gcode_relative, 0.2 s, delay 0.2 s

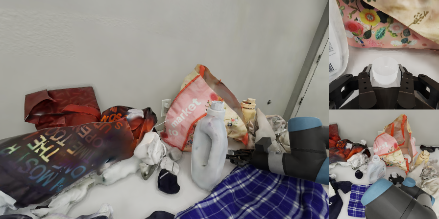R 602 -118 31, 91 10 -41, 11 -99 0, 43. Camera 358 403 404, 80 -50 -32, -51 -86 5

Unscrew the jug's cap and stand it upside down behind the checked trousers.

G91 G1 X0.4 Y0.0 Z-2.3 A0.0 B0.0 C0.0 S2.7
